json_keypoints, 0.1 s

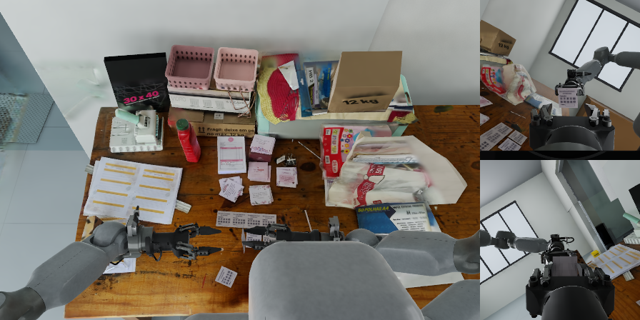R 332 19 251, 10 99 -3, 86 -10 -51, 50. L 326 98 242, 2 -100 0, -87 -2 49, 69. Camera -20 52 1297, 49 -1 -87, -1 -100 1
{"right": {"points": [319.8, -100.2, 254.4, 302.2, 22.7, 268.8, 361.8, 15.6, 233.5]}, "left": {"points": [323.5, 217.7, 242.7, 287.0, 96.8, 264.0, 365.0, 98.7, 220.5]}}

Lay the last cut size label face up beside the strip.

{"right": {"points": [321.7, -95.5, 249.9, 307.8, 25.6, 269.6, 358.4, 22.0, 239.7]}, "left": {"points": [320.3, 213.1, 241.2, 283.3, 92.3, 262.6, 361.4, 93.9, 218.3]}}
